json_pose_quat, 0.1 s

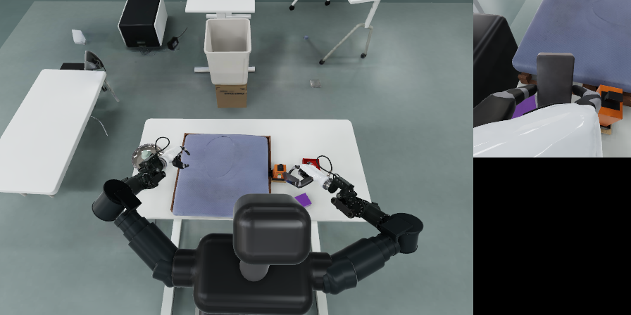R 415 -178 178, -23 74 -63, 97 25 -6, 41, tips 9 149 166, 7 205 172, -6 152 121, -27 157 118, -48 161 114. L 485 289 188, 6 -68 -73, 100 5 4, 48, tips 38 120 190, 41 181 195, 43 128 145, 61 132 143, 79 133 137. Camera -109 29 1241, 50 3 -86, 4 -100 -1
{"right": {"position": [0.415, -0.178, 0.178], "rotation": [0.355, -0.564, -0.705, -0.242], "gripper": 0.041, "thumb": [0.009, 0.149, 0.166], "index": [0.007, 0.205, 0.172], "middle": [-0.006, 0.152, 0.121], "ring": [-0.027, 0.157, 0.118], "little": [-0.048, 0.161, 0.114]}, "left": {"position": [0.485, 0.289, 0.188], "rotation": [0.278, 0.645, 0.670, -0.240], "gripper": 0.048, "thumb": [0.038, 0.120, 0.190], "index": [0.041, 0.181, 0.195], "middle": [0.043, 0.128, 0.145], "ring": [0.061, 0.132, 0.143], "little": [0.079, 0.133, 0.137]}}

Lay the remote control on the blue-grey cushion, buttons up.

{"right": {"position": [0.411, -0.122, 0.196], "rotation": [0.452, -0.543, -0.638, -0.308], "gripper": 0.000, "thumb": [0.009, 0.149, 0.167]}, "left": {"position": [0.467, 0.232, 0.189], "rotation": [0.363, 0.586, 0.647, -0.327], "gripper": 0.053}}
